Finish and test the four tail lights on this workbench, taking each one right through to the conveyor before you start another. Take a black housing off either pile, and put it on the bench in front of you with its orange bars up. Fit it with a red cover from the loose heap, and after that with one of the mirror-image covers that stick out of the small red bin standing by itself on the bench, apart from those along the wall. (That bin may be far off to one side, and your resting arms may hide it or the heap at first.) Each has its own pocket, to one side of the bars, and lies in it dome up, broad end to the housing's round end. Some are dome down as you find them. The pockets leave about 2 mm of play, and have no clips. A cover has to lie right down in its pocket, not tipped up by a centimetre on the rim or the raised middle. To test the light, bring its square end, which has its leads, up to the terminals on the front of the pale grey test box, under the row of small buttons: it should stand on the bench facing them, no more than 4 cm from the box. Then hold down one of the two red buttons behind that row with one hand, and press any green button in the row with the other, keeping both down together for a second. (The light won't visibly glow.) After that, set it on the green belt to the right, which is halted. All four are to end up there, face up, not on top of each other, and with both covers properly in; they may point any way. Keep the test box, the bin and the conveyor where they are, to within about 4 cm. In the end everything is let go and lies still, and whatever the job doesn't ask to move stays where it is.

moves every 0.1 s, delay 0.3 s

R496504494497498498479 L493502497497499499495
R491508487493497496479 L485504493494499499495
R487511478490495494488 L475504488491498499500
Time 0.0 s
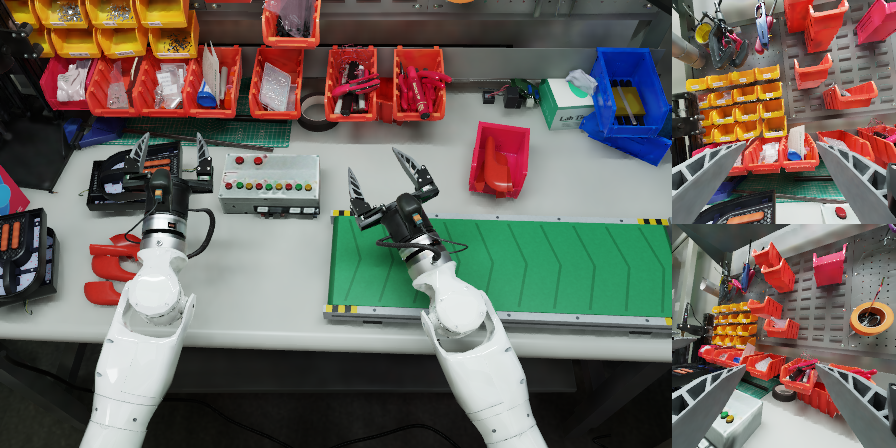C556 R506693413458474587591490541082e564730276 L419689426500480598599514503081e404719277

R483513473488493494500 L471506486489498498500
R482514471488493493500 L470505485488498498500
R482513472488493492500 L469505485488497498500
R481513471488493492500 L469504484488497498500
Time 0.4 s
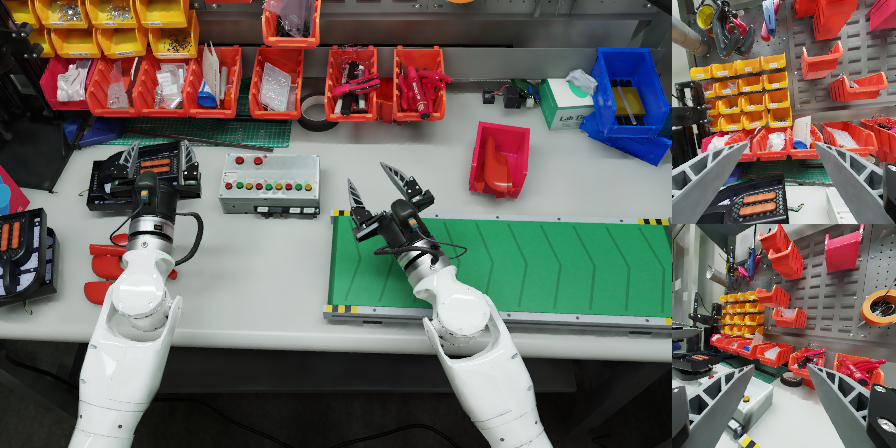C556 R503698407452488587588489547061e567730274 L413692423498491600599512503077e401718274

R482512471488493493500 L469505484488497498500
R481511472488493493500 L468504485489497498500
R482511473488493493500 L469505485489498498500
R481511472488493493500 L469505485488498498500
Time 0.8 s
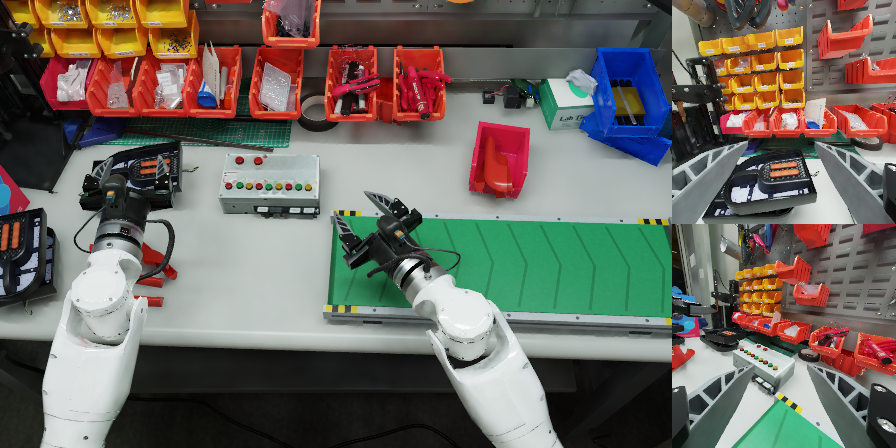C556 R496705396444510582582490557061e571728272 L401695417494510599600508505077e395715270

R482512472488493493500 L468505485488497498500
R481511472488492493500 L467504486488497498500
R481511473488492493500e524474526 L467504486488497498500e481475498
R481509475489493493500e539458533 L466503486489497498500e479471497
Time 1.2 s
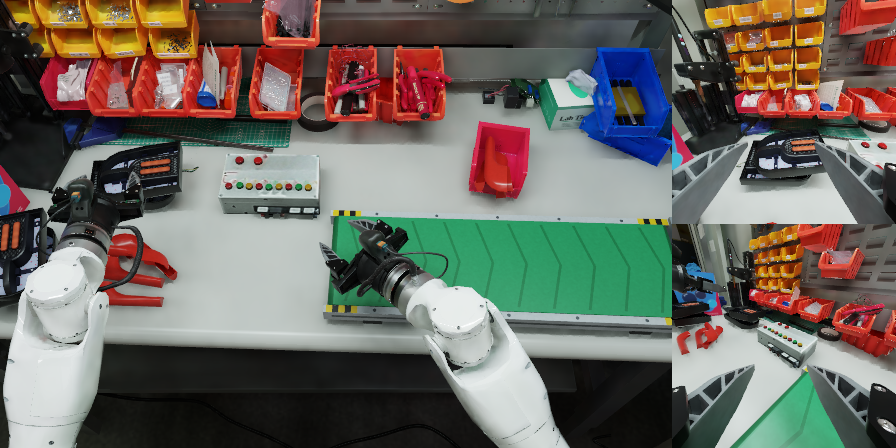C556 R489712384439531573575494566061e574726275 L389699411492528596600506507077e390710268

R488514477489494490500e539451534 L465506486488497499500
R495508487495496493500 L467508486487497498500
R501502499500499496500 L468506486488497498500e485469500
L468505486488497498500e480456495
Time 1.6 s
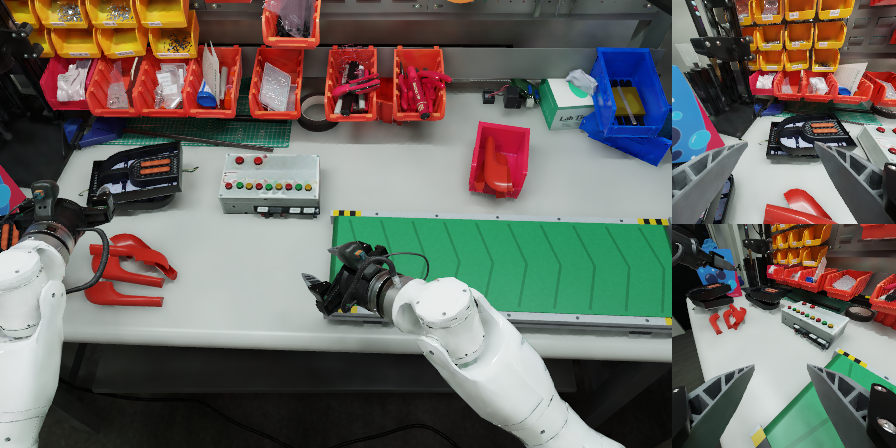C556 R481717372435549558567502574061e580718284 L377702404490545589600503509077e384701267

Re512484505 L465507485487497499500
Re515480506 L464508485487497499500
R504501502 L466507485487497498500
L476503490492497500500
